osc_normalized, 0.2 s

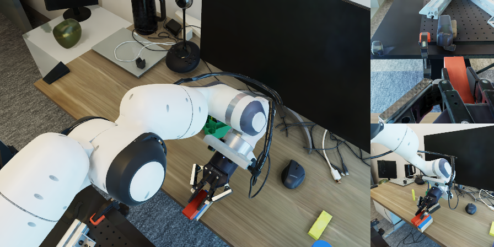R 483 -59 97, -90 -4 -43, -4 100 0, 29. Camera 204 -279 887, 46 43 -78, 69 -73 0

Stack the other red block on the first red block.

[0.002, -0.003, -0.003, 0.000, 0.000, 0.000, 0.73]
